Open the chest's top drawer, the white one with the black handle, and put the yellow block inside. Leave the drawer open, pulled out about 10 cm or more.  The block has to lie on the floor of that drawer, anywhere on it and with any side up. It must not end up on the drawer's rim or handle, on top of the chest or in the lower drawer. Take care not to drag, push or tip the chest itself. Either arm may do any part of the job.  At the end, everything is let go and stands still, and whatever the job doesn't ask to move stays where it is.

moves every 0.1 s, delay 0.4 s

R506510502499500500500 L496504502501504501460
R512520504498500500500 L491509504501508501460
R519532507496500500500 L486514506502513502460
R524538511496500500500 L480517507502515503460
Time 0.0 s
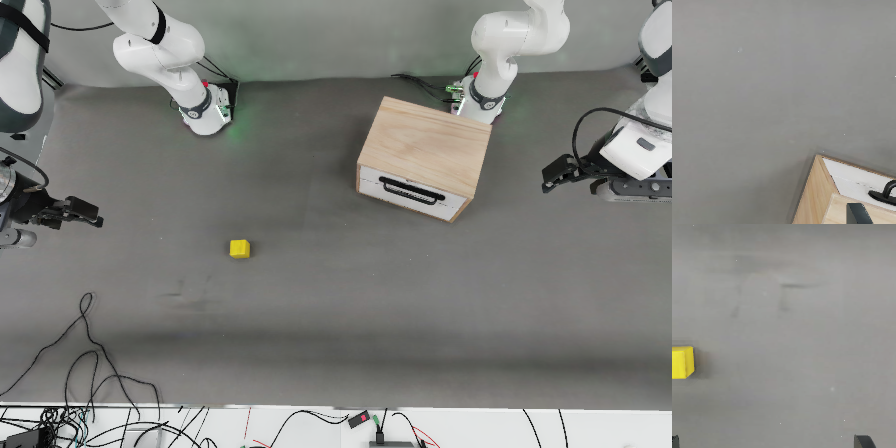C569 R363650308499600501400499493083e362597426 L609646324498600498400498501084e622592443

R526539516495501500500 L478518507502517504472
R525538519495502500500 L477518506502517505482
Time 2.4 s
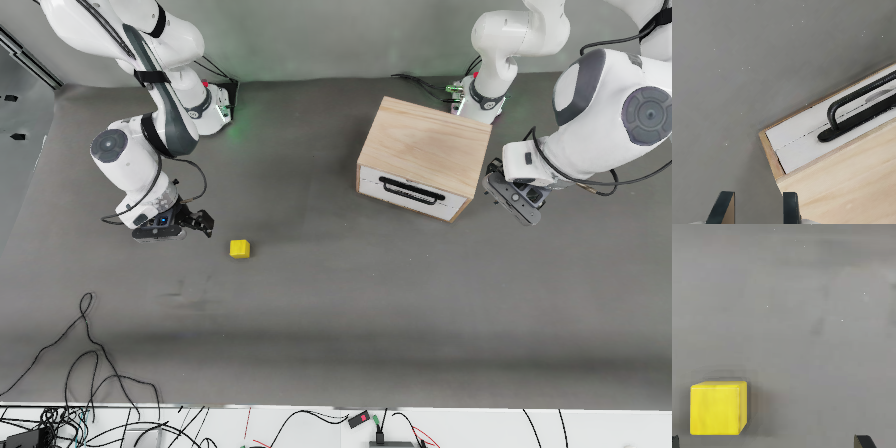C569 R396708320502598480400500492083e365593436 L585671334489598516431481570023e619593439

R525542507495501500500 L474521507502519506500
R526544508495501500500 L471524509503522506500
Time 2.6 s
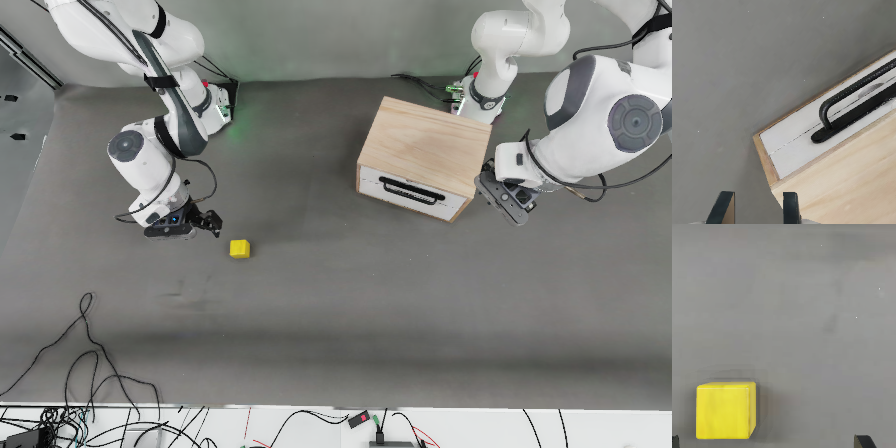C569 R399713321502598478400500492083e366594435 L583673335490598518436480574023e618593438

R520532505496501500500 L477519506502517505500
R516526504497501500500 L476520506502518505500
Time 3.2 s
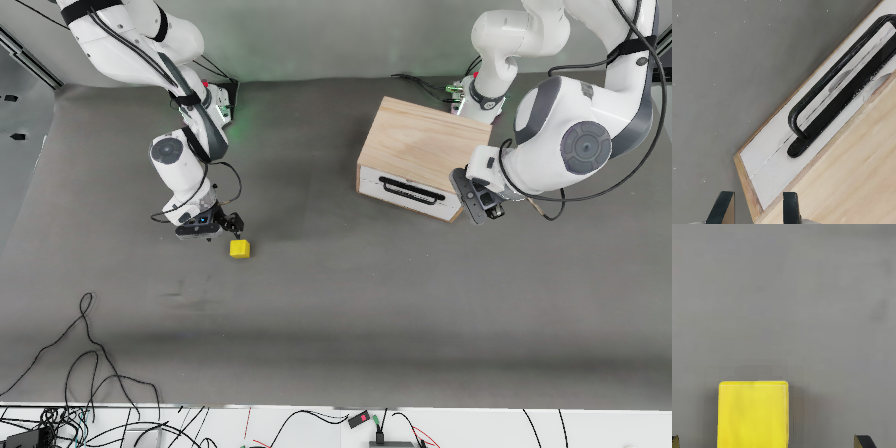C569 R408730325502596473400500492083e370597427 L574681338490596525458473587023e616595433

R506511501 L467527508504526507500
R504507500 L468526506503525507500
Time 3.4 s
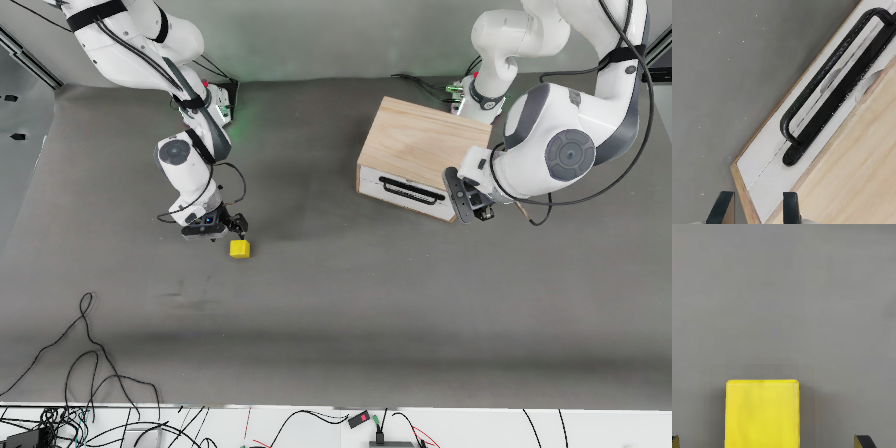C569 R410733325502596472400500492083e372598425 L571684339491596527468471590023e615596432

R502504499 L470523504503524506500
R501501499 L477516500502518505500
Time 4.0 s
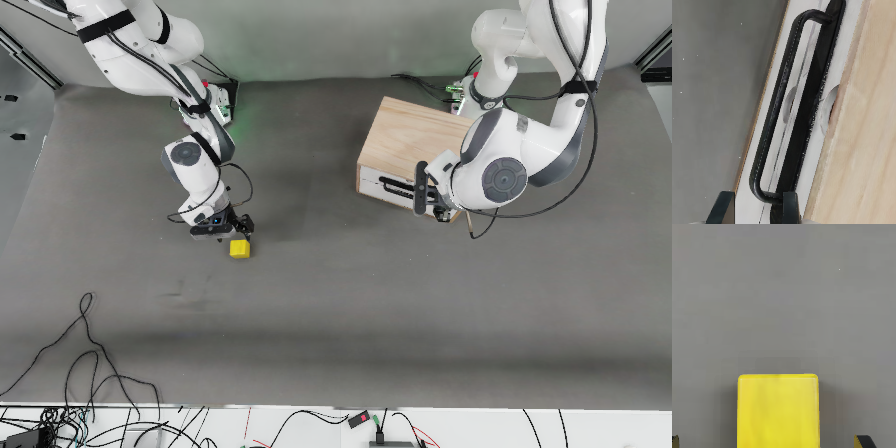C569 R412737326502596471400499492083e374599422 L558697346495593537506464593023e611599425

L491506496500510501500
L492506496500509500500
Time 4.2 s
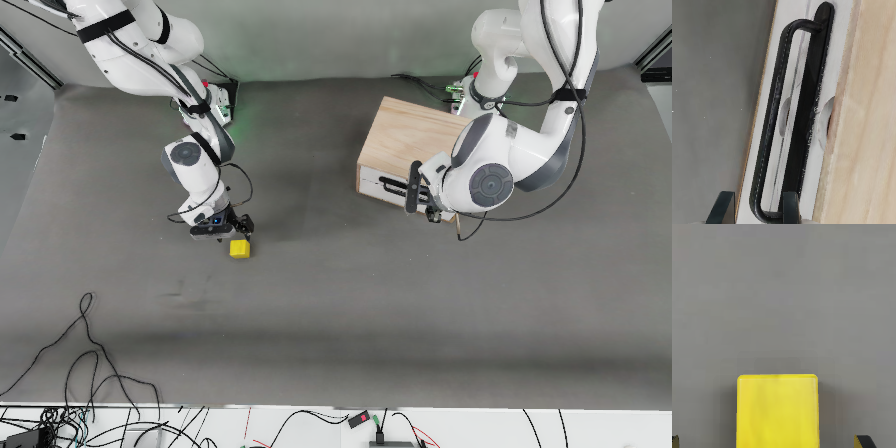C569 R412737326502596471400499492083e374599422 L556699347495592538513463592023e610600423

L494505495499509500500
L494505495499509500500
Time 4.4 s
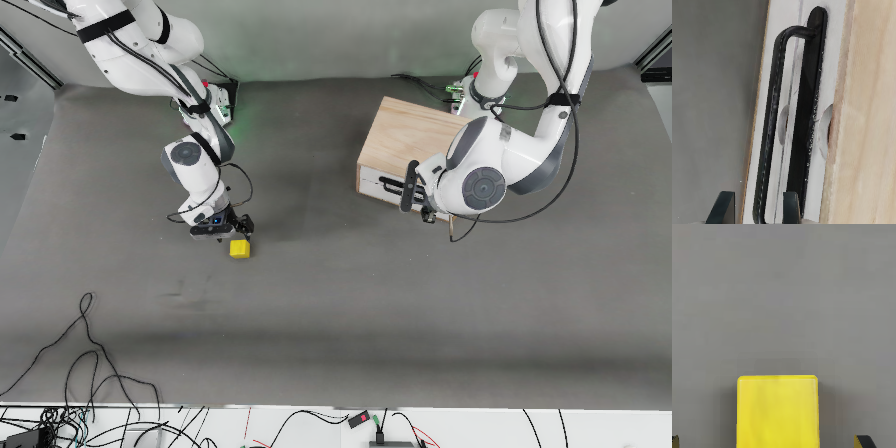C569 R412737326502595470400499493083e374599422 L554701347495592539518462591023e609601422

L495504495499508500500
L495503495499507500500
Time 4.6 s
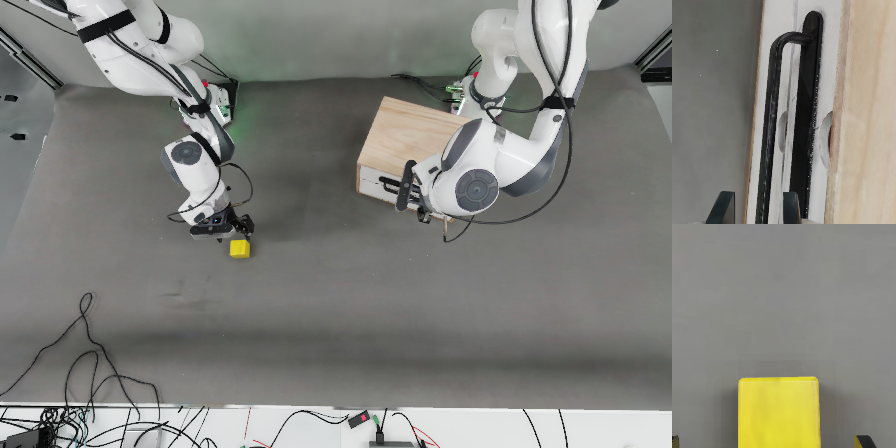C569 R413737326502595470400499493083e374599422 L552702348496592540522462590023e609602421

L497501494499505500500
L498500493499504499500
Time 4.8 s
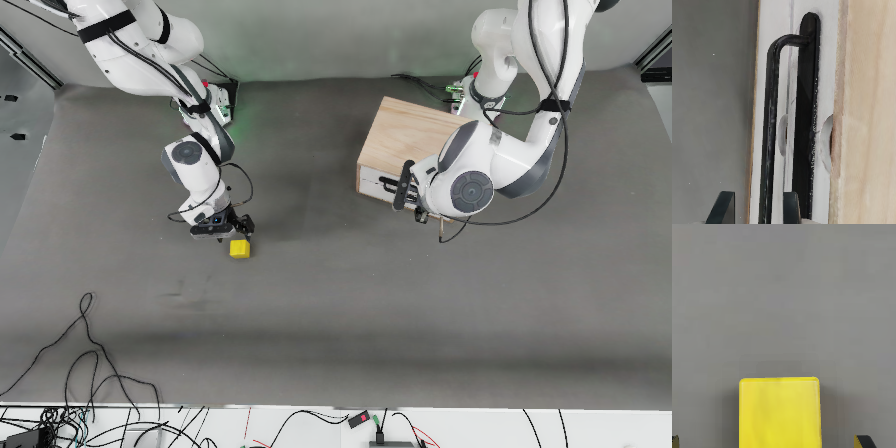C569 R413737326502595469400500493083e374599422 L551703348497591540525462589023e608602420

L499499493499503499500
L500499493499503499500
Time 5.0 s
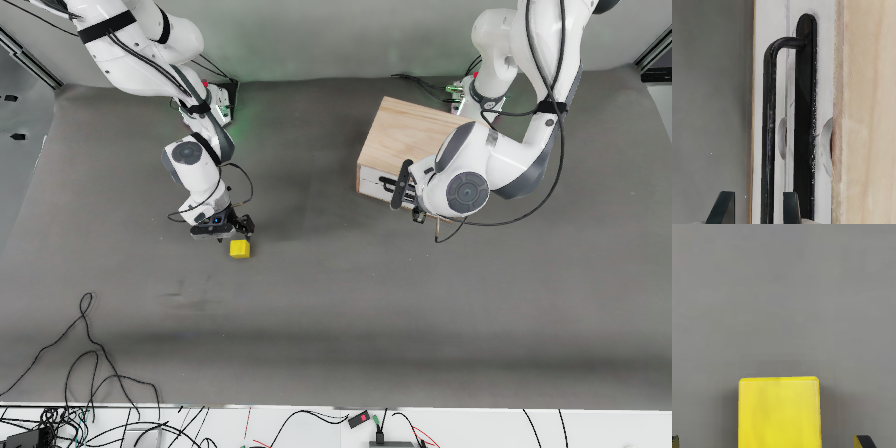C569 R413737326502595469400500493083e374599422 L551704348497591541528462588023e608603420

L500499493499503499500
L500499494499503499500
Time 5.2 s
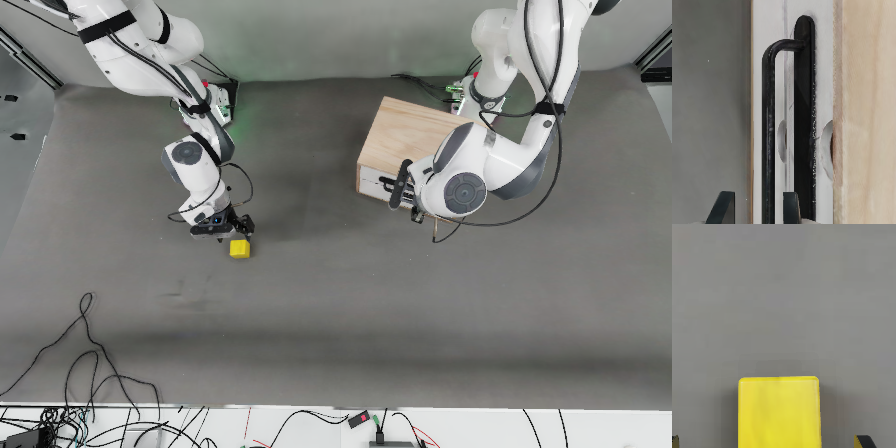C569 R413737326502595469400500493083e374599422 L550704348498591541530462587023e608603419

L500499494499502499500
L500499494499502499500
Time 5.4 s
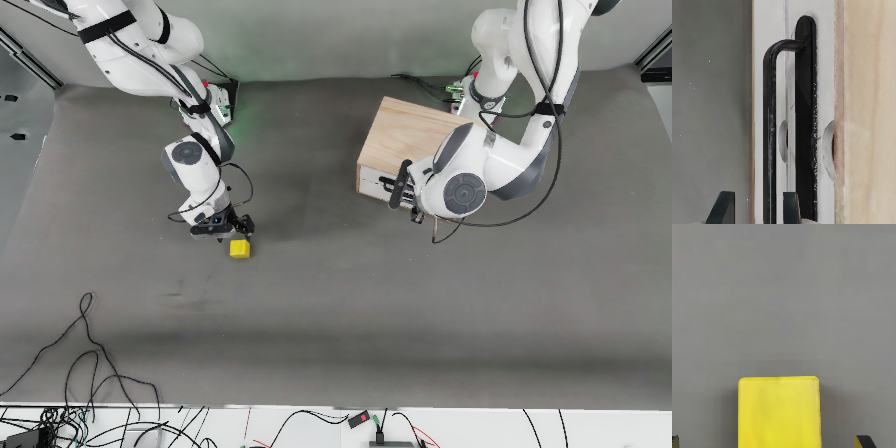C569 R413737326502595469400500493083e374599422 L550704348498591541530462587023e607603419

L500499494499502499500
L500499494499502499500
L500499494499502499500
L500499495
L500499497
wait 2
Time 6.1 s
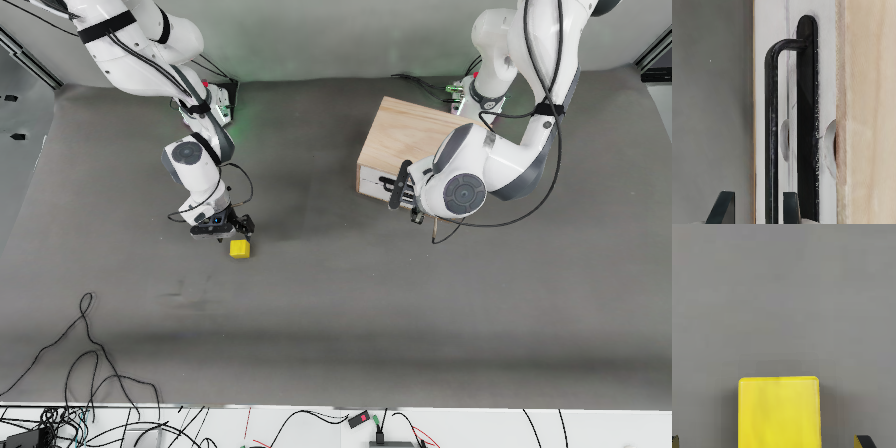C569 R413737326502595469400500493083e374599422 L550704348498591541530462587023e607603419

L501499501
L501499502
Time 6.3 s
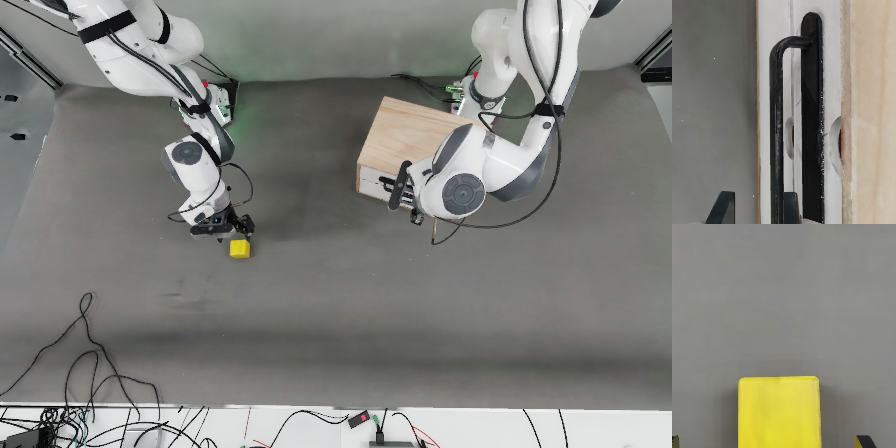C569 R413737326502595469400500493083e374599422 L550704347498592540531463588023e607604418

hold
hold
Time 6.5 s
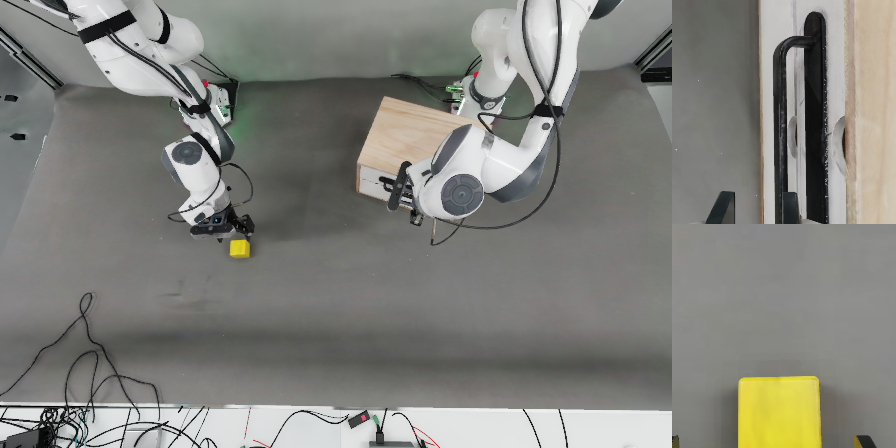C569 R413737326502595469400500493083e374599422 L550704346499592540531463587023e607604418

hold
R499506496 L499508507
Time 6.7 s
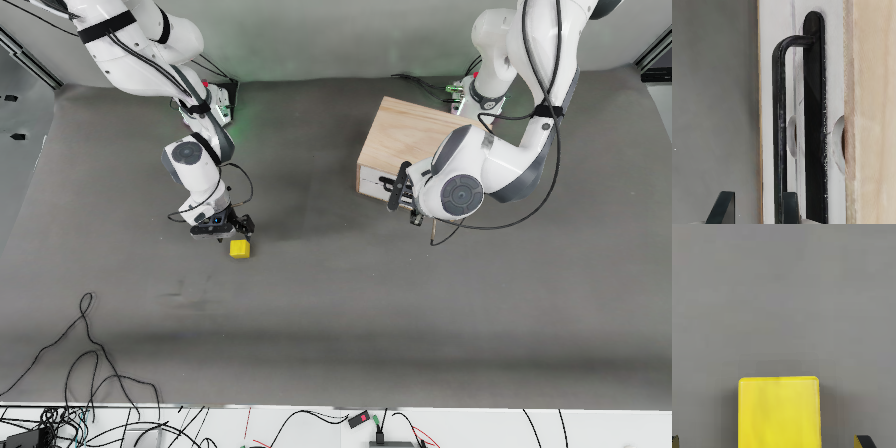C569 R413737326502595469400500493083e374599422 L550704346499592540531462587023e607604418

R498512491 L497516512
R497518489 L495526518500501500500
R496521488 L495532521
R497518487 L496527517
R499517487 L498524515
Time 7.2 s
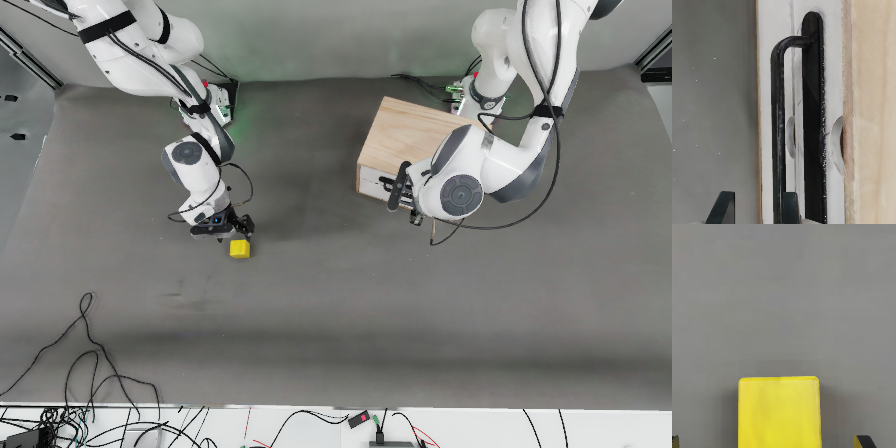C569 R413737326502595469400500493083e374600422 L550704347499592540531462587023e607604418

R500516488 L499520513
R500515489 L500517511
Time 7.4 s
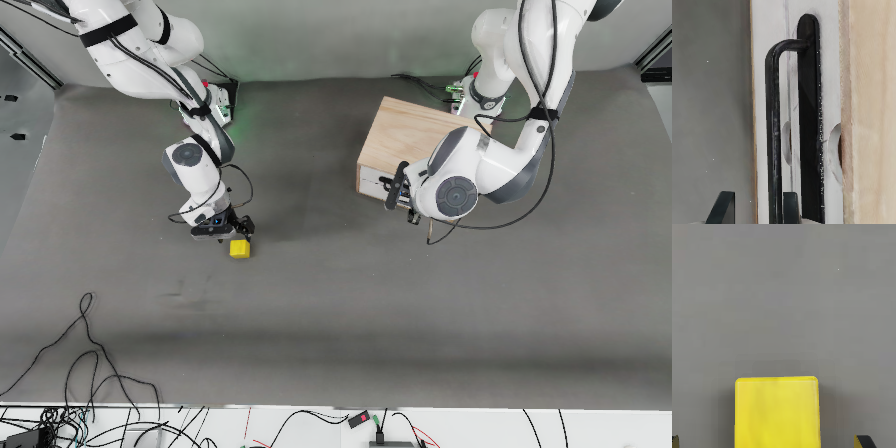C569 R412740326502595470400500494083e375600420 L549707349500591541532461586023e607604418

R501514491 L500515510
R501513491 L500514509
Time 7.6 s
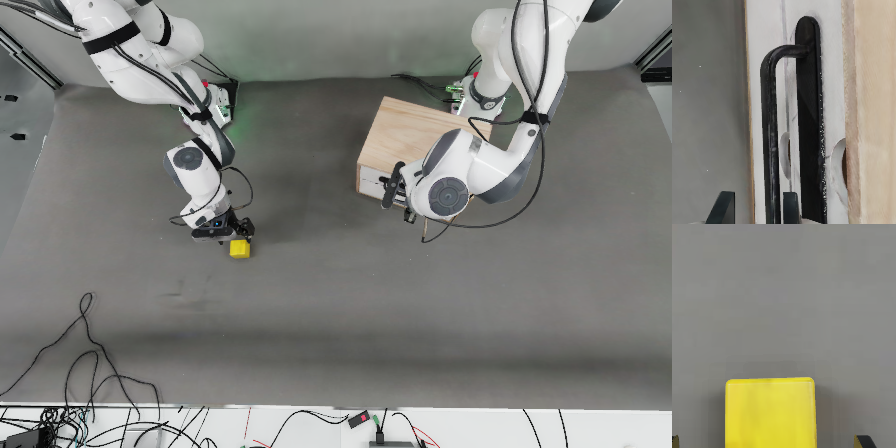C569 R412742325502595470400500494083e376602418 L548711351500591542533460586023e606604417

R502511492 L500513508498498500500
R502509492 L500512508498498500500
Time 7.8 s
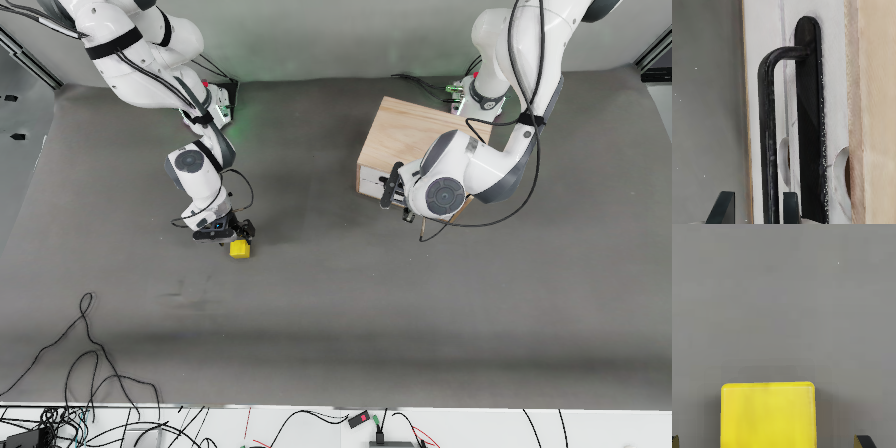C569 R411744325502595470400500494083e376603417 L547714353501591542533460586023e606604418

R502508492 L500512508498498500500
R503507492 L500512507497498501500
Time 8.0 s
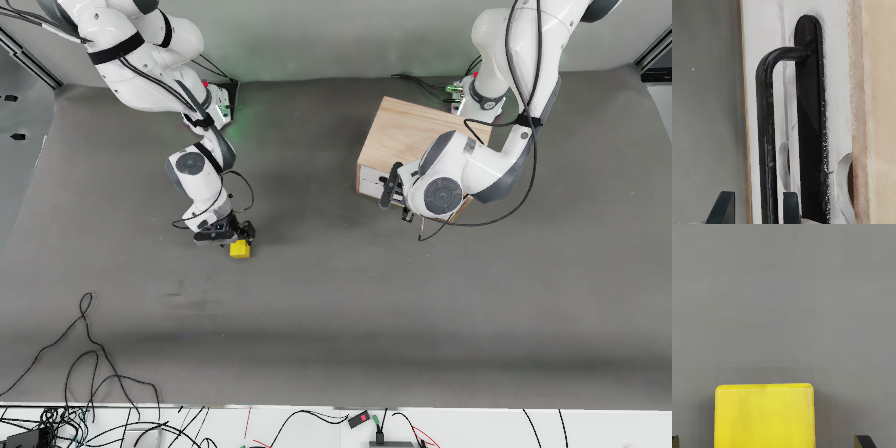C569 R411746325502595470400500493083e377604415 L547716354501591542533460586023e606604418

R503506492 L501512506497498501500
R503506492 L501511506498498501500
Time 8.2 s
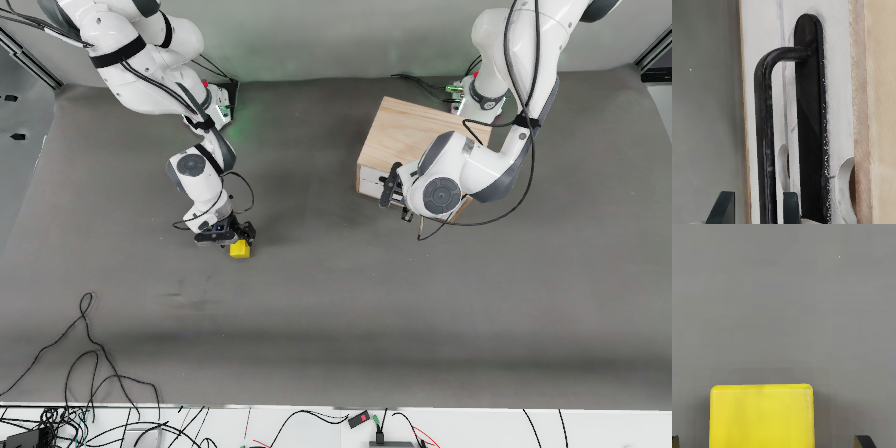C569 R411748324502595470400500493083e377604414 L547717354501591542533460585023e606604418

R503505492 L502509506
R502505493 L501508505
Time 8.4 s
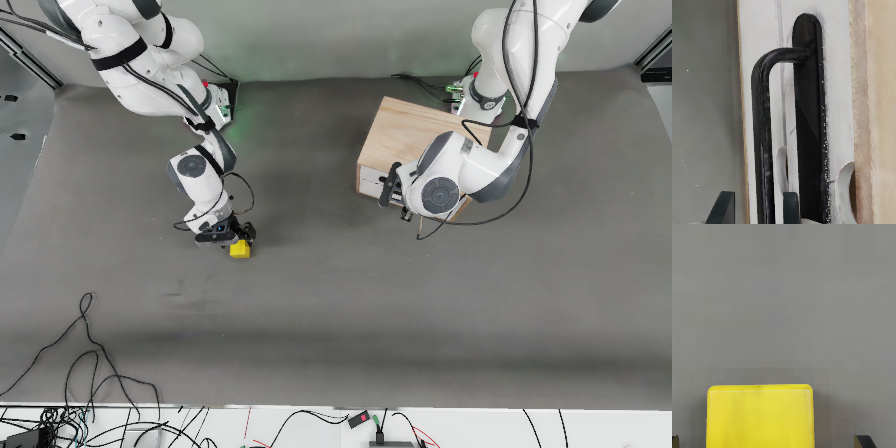C569 R411749324502595470400500493083e378605414 L547718355501591542534460585023e606604418

R502504493 L500507505498498501500
R502503493 L500506504498498501500
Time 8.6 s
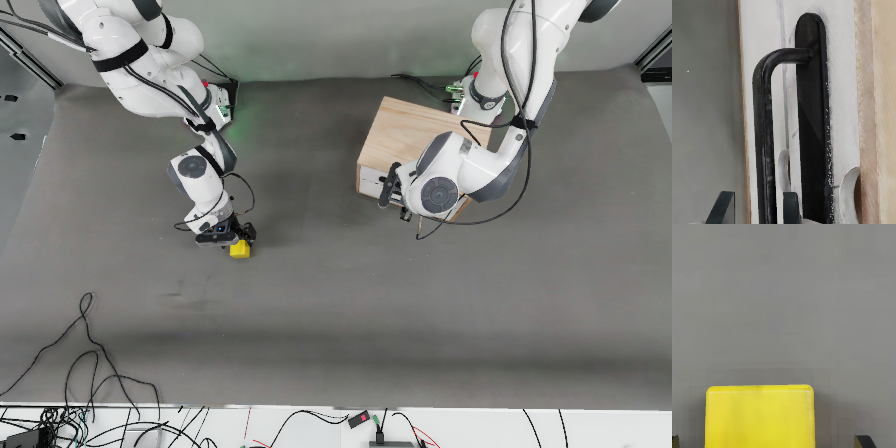C569 R411749324502595470400500493083e378605413 L547719355501591542534461586023e606604418

R502503493 L500506504498498501500
R502502493 L500505504498498501500
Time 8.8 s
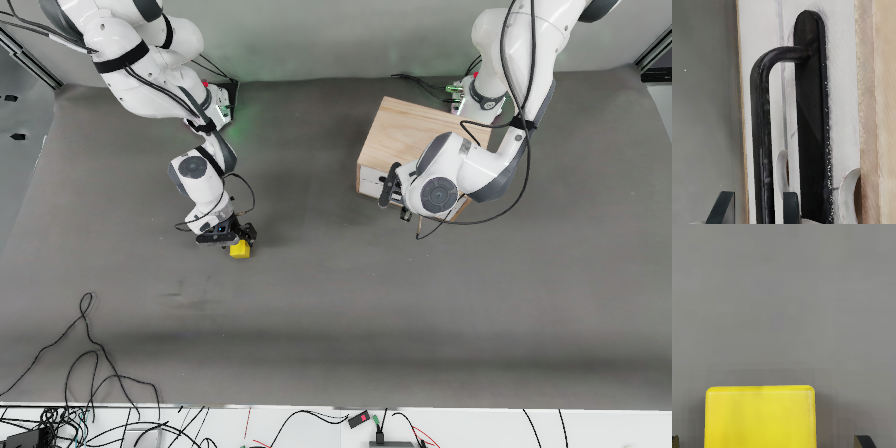C569 R411750324502595470400500493083e378605413 L547720356501591542534460585023e606604418

R502502493 L500505503498498501500
R502502495 L500505503498498501500
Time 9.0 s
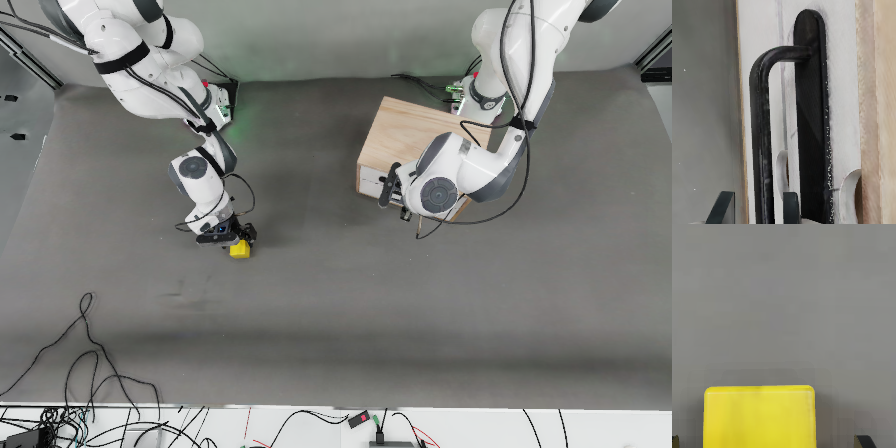C569 R411750324502595470400500493083e379606413 L547720356501591542534460585023e606604418

R502502495 L500505503498498501500
R502501496 L500505503498498501500
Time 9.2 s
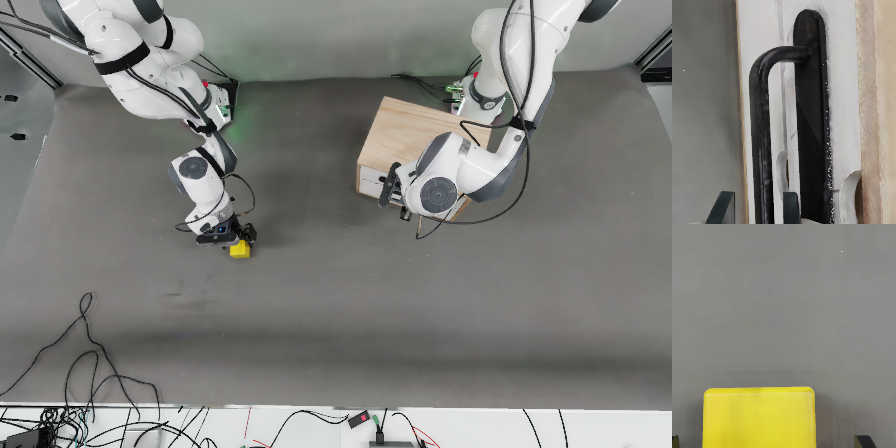C569 R411750324502595470400500493083e379606412 L547721356501591542534460585023e606604418

R501501496 L500505503498498501500
R501501496 L501504504
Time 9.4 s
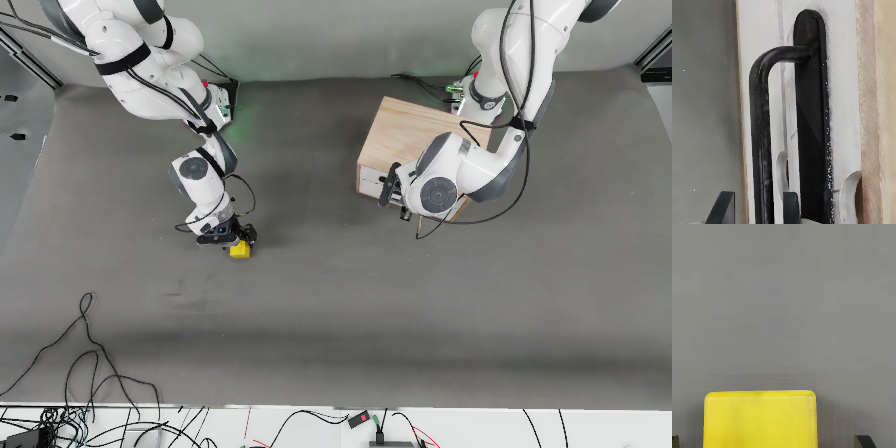C569 R411751324502595470400500493083e379606412 L547721356501591542534460585023e606604418

R501501496 L501501504
R501501496 L501498504
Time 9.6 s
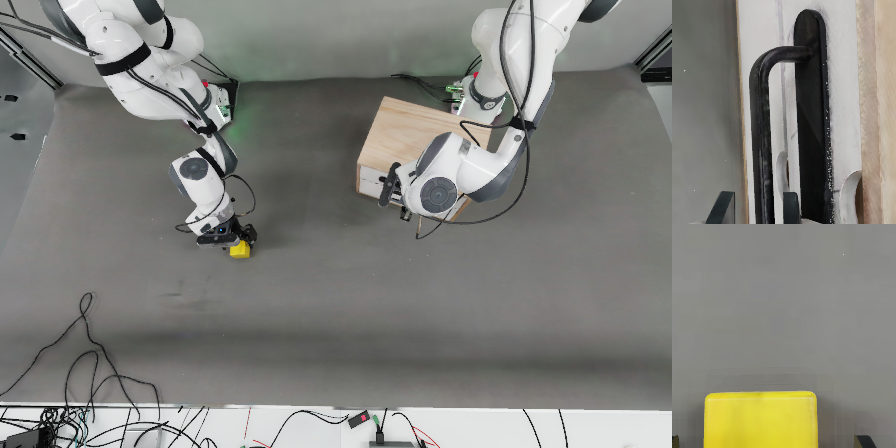C569 R411751324502595470400500493083e379606412 L547721356501591541534461586023e606604418

R501501496 L500495503
R501501496 L500494503
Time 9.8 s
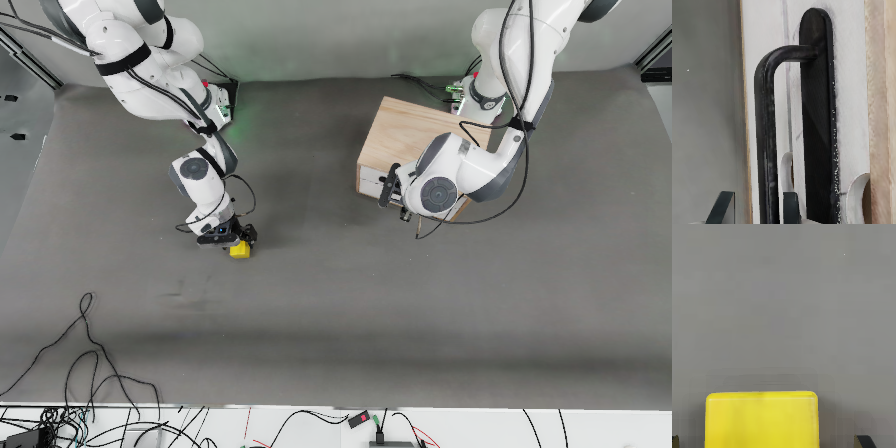C569 R411751324502595470400500493083e379606412 L547722356500591541533461586023e606604418

R501501497 L500494503
R500501498 L500494503
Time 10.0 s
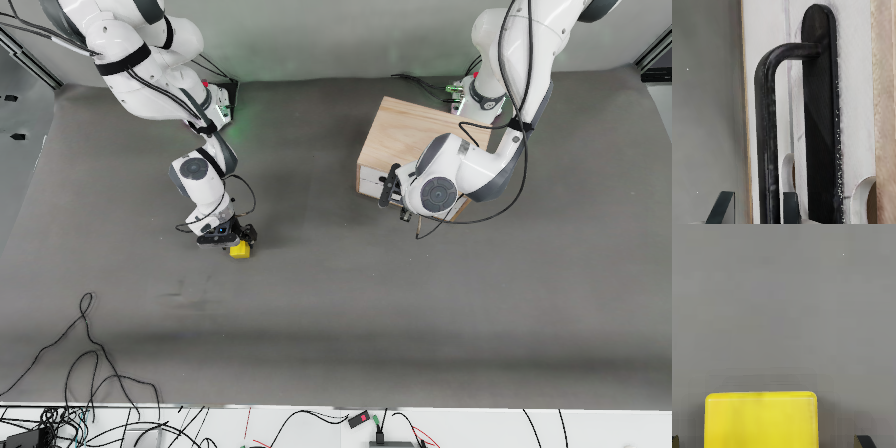C569 R411751323502595470400500493083e379606412 L547723356500591541533462586023e606604418

L500494503
L500494503
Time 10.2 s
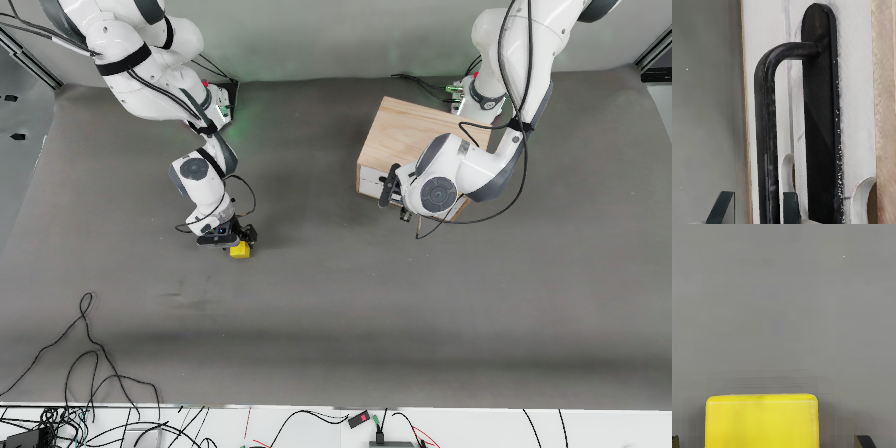C569 R411751323502595469400500493083e379606412 L547723356500591540533462586023e606604418

L500495503
L500496503
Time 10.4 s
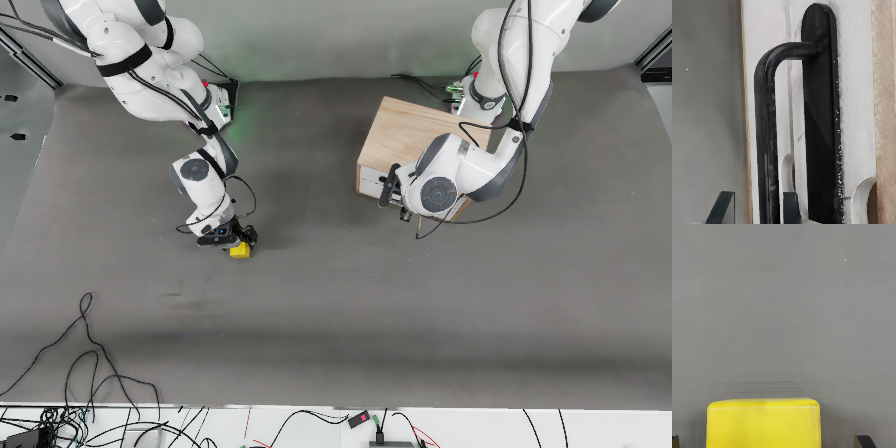C569 R412751322502595469400500493083e380607412 L547723356500591540533462586023e606604418

L500498502
hold
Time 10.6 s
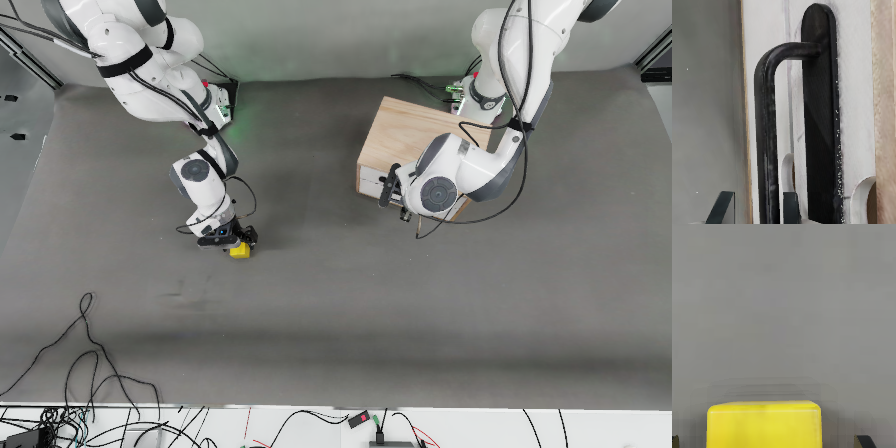C569 R412751322502595469400500493083e380607411 L547723356500592540533462586023e606604418

hold
hold
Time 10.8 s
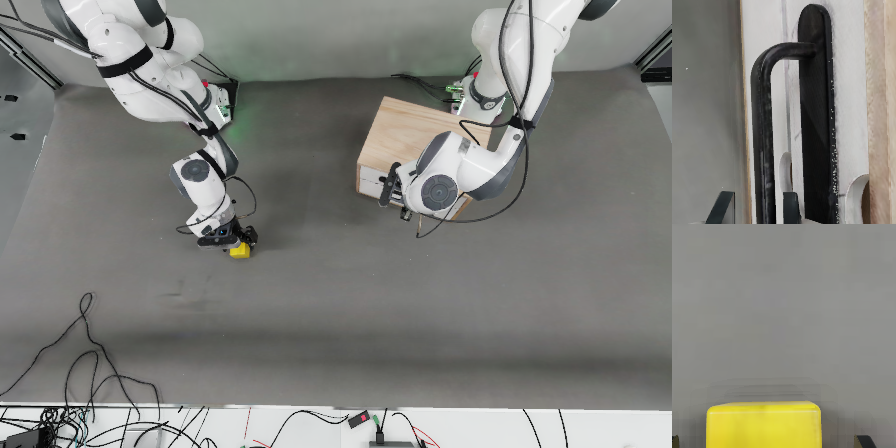C569 R412751322502595469400500493083e380607411 L548722357500592540533462586023e606604419

hold
hold
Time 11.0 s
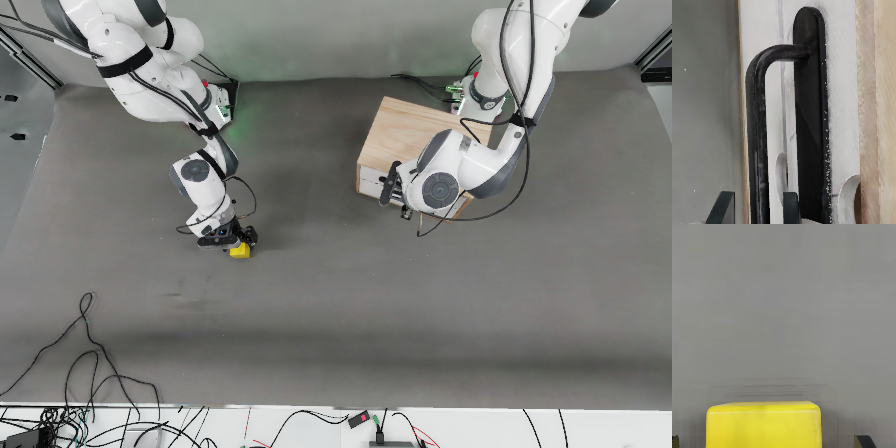C569 R412751322502595469400500493083e380607411 L548722357500592540533462587023e606603419

hold
hold
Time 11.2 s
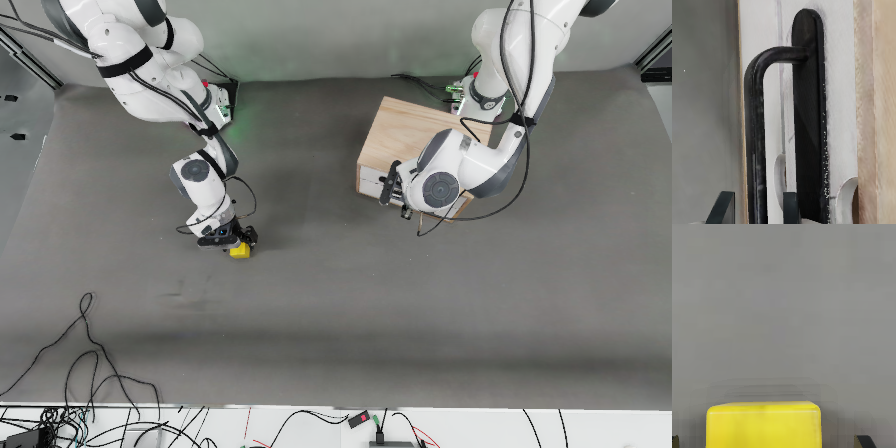C569 R412751322502595469400500493083e380607411 L547722357500592540533462587023e606603420

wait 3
R500500501500500500460 L499501499500500500476
R500500501500500500460 L499501499500500500476
R500500501500500500460 L499500499500500500478
R500500501500500500460 L499500501501500499487
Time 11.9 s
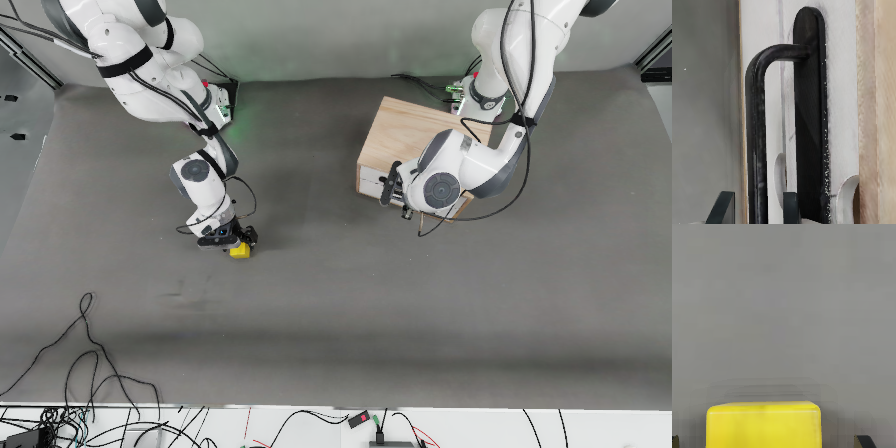C569 R412751322502595469400500493083e380607411 L548722357500592540532462587023e606603419

R500500501500500500460 L499500501501500499487
R500500502500500500460 L499500501501500499487
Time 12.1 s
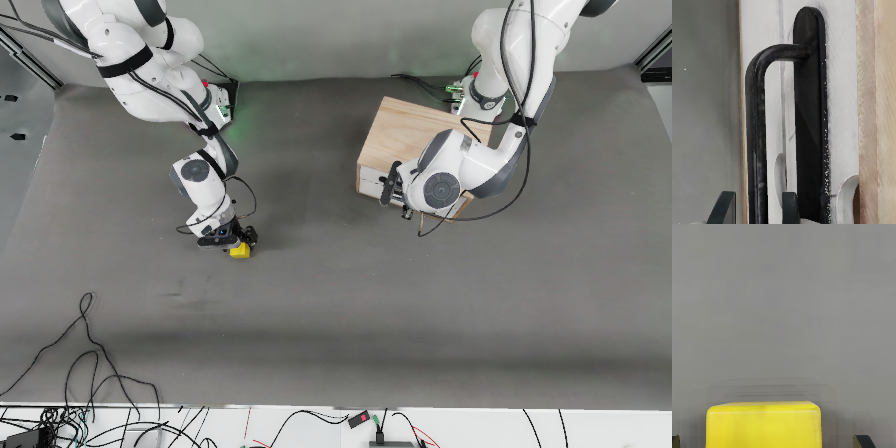C569 R412751322502595469400500493074e380607411 L548722357499592540532463587018e606603419

R500500501500500500460
hold
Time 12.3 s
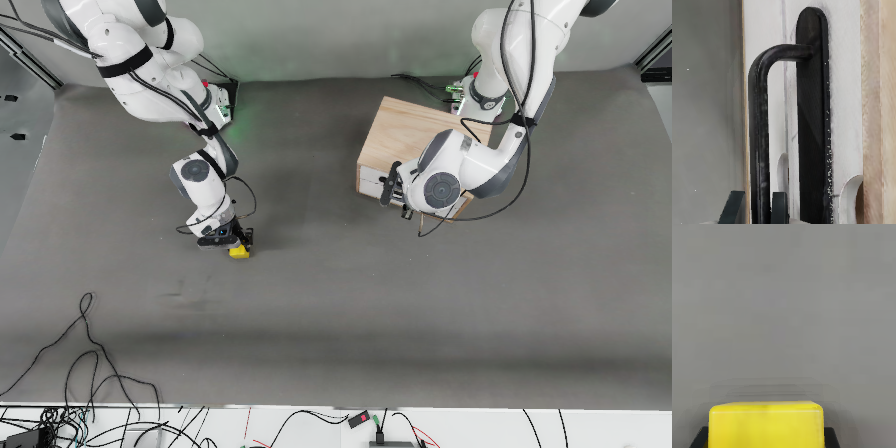C569 R412751322502595469400500493051e380607411 L548722357499592539532463587013e606603419

hold
hold
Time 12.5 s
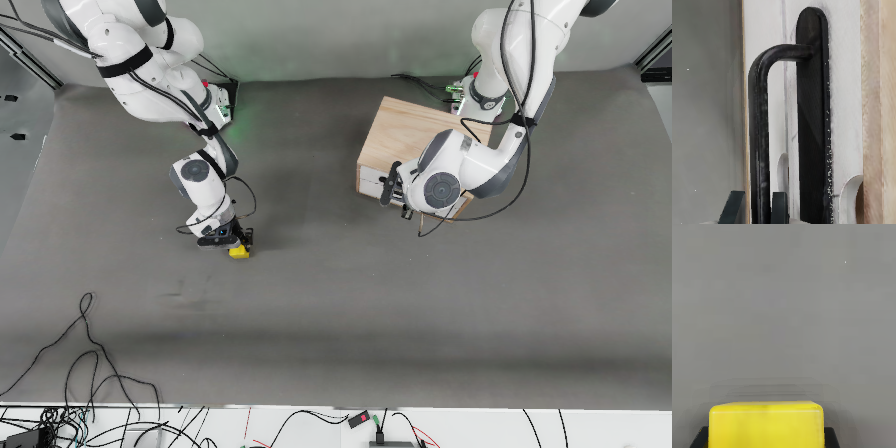C569 R412751322502595469400500493051e380607411 L548722357499592539532463587013e606603419

hold
R500488502 L496500492
R500477502 L492500483
R505463503 L488500473
R510452505 L485500464
R512452506 L485500464
R518453509500501498490 L485500463
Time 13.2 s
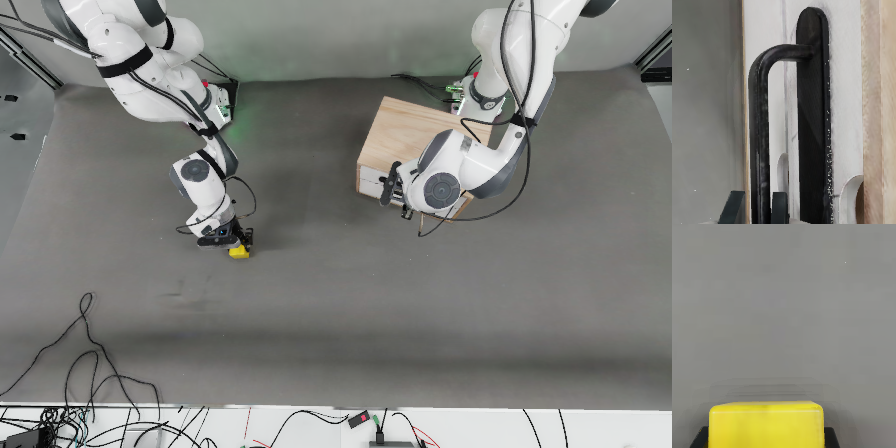C569 R412751322502595469400500493051e380607412 L547722357499592540532462587013e606604419

R523456512501502498490 L485500463
R526461514501502498490 L485500465
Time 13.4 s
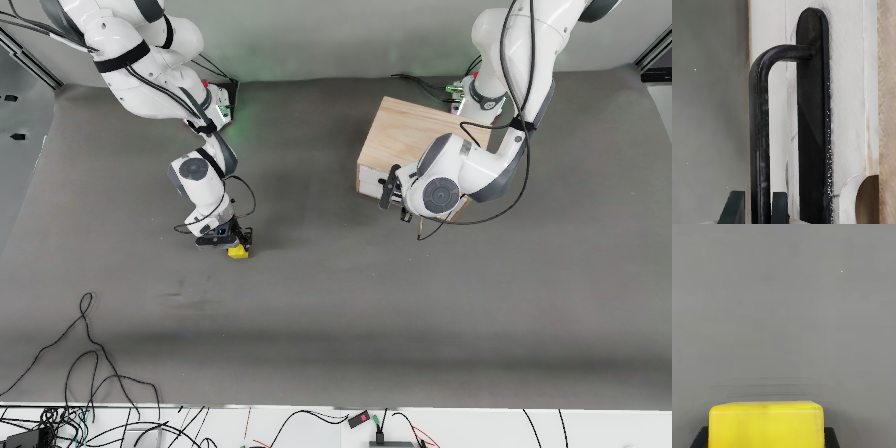C569 R412747321501595469400499494051e379605414 L547722354499591540531462587013e605605417

R529463515502502498490 L484500461
R530463513502502498490 L482499457
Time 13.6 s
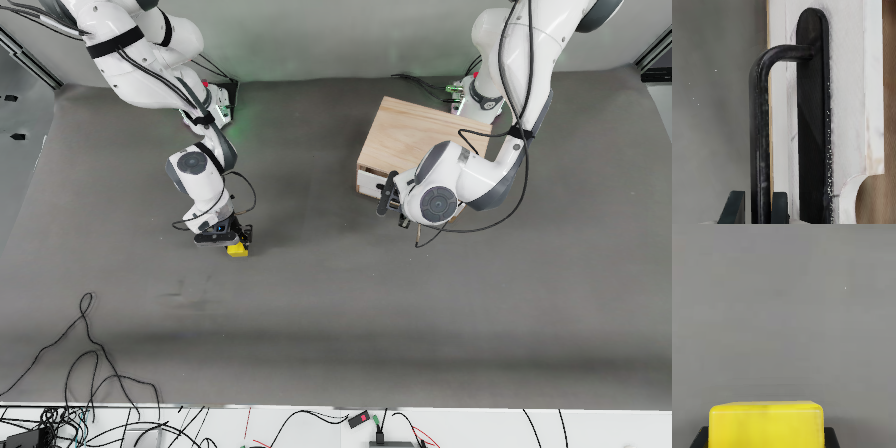C569 R414740321501595468400499493051e377602418 L545722350499591541531462587013e604608413

R527466510502502498490 L483499458
R524469507501502498490 L483499459
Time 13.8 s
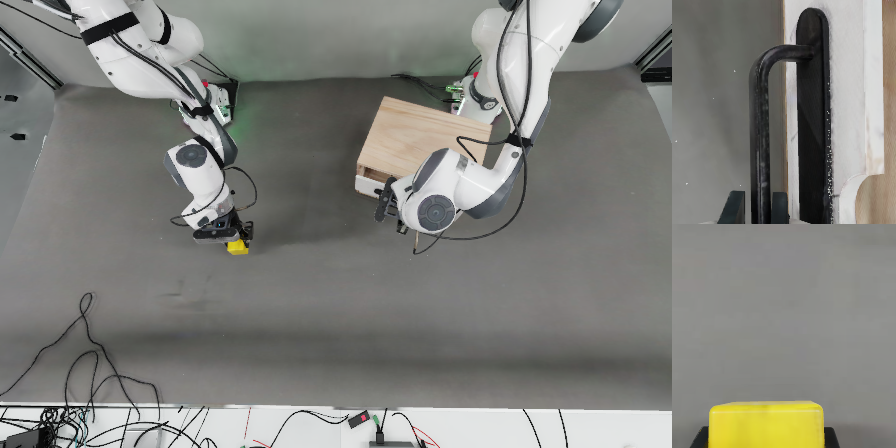C569 R417734322501595468400499494051e376600422 L543722345499591541531462587013e603611410

R519475505501502498490 L486500466
R516480504501502498490 L488500471
